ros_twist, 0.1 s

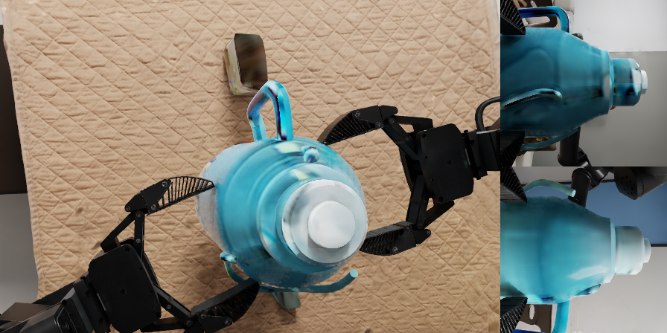R 265 47 372, -27 96 -1, 96 27 0, 104. L 234 133 374, 41 -91 0, -91 -41 0, 105. Camera 297 200 856, 0 -15 -99, 0 -99 15

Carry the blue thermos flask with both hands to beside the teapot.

right_twist: {linear: {x: -0.013, y: 0.142, z: 0.005}, angular: {x: -0.01, y: -0.02, z: 0.24}}
right_gripper: {position: 0.088}
left_twist: {linear: {x: -0.029, y: 0.133, z: 0.000}, angular: {x: -0.01, y: -0.01, z: 0.24}}
left_gripper: {position: 0.088}
